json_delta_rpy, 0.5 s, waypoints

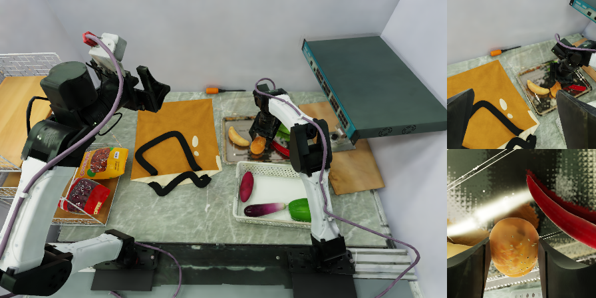R 454 -146 23, 16 -2 -99, -44 -90 -5, 46. L 311 171 465, 90 -41 -13, -40 -91 12, 88. Camera -150 -24 888, 55 3 -84, 2 -100 -2

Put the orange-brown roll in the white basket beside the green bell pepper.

{"right": {"position": {"x": -4.0, "y": -2.1, "z": 44.0}, "rotation": {"roll": -0.6, "pitch": 0.3, "yaw": 0.0}, "grip": 0.39}, "left": {"position": {"x": 0.0, "y": 0.0, "z": 0.2}}}
